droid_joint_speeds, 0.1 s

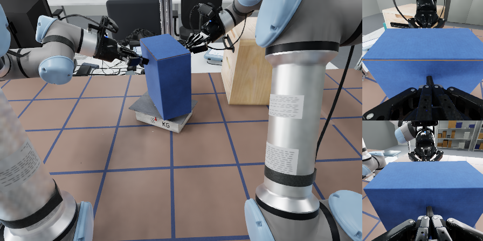R joints 87 -59 66 -61 -37 -132, 615 -61 310, -31 82 -48, 94 35 0, 0. L joints -82 -95 -117 -35 30 64, 561 80 307, 32 -82 -47, -93 -36 0, 0. Camera -168 -14 644, 76 -4 -65, -5 -100 -1

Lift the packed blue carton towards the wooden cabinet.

[0.04, 0.09, -0.13, -0.01, 0.02, 0.06, 1.00, 0.04, -0.06, 0.08, -0.08, -0.01, 0.08, 1.00]
